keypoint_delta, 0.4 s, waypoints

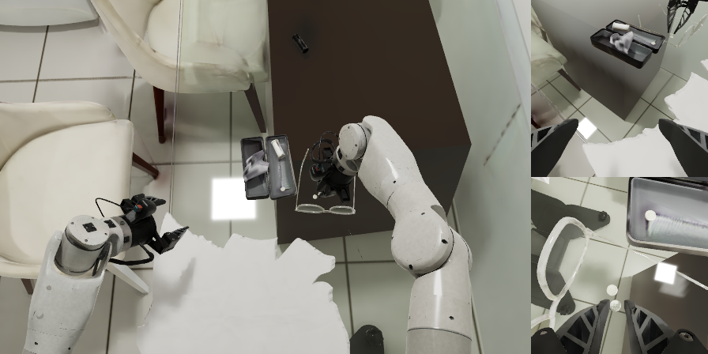R 123 1165 470, -33 94 -10, -28 1 96, 17. L -239 1066 370, 53 71 47, 66 0 -75, 82. Camera 1181, -2 92 40, 100 2 0

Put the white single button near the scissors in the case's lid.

R500506501501500496499499505 L500500500501500500501500500
